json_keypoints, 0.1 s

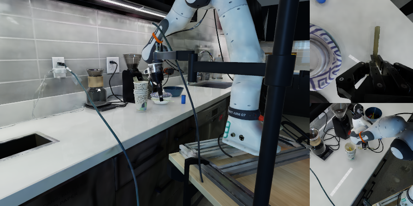R 522 138 61, -16 -12 -98, -92 38 11, 13. Camera -613 651 330, 90 -37 -23, -38 -92 0
{"arm": {"points": [541.2, 152.2, 178.6, 536.7, 131.4, 59.3, 506.4, 144.1, 62.8]}}

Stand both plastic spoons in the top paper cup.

{"arm": {"points": [530.8, 138.2, 263.2, 527.1, 142.3, 142.9, 508.4, 148.9, 145.4]}}
